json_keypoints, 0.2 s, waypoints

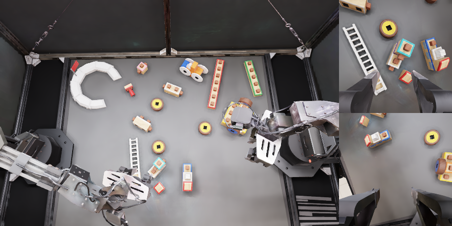R -34 -229 225, -14 29 -95, 90 -37 -24, 51. L -87 91 122, 29 -35 -89, -35 -91 24, 51. Camera -146 0 925, 31 0 -95, -3 -100 -1
{"right": {"points": [-17.2, -264.0, 338.3, -65.5, -216.0, 233.4, -2.2, -241.8, 216.2]}, "left": {"points": [-122.1, 132.5, 229.0, -99.3, 58.7, 130.5, -74.7, 123.3, 113.5]}}

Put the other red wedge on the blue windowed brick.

{"right": {"points": [-7.2, -316.3, 347.4, -49.6, -265.6, 241.0, 21.5, -273.1, 233.4]}, "left": {"points": [-158.0, 116.7, 204.0, -144.2, 42.2, 104.3, -100.6, 97.4, 94.4]}}
